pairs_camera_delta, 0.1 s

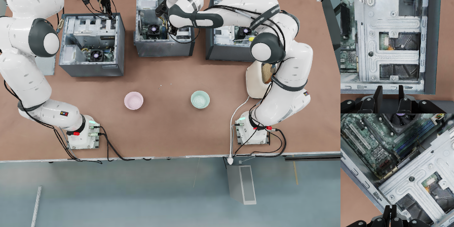R 28 -481 1104, 1 23 97, 59 -78 18, 6. L -361 -591 1103, -1 26 96, -4 -96 26, 26. Camera 1144, 1 -26 -97

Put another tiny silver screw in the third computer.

R: position x=+1 y=-25 z=+9 rotation rx=-2.1 ry=+2.2 rz=+13.4 grip=-6 | L: position x=+0 y=+0 z=+0 rotation rx=+0.1 ry=+0.0 rz=+0.1 grip=-1
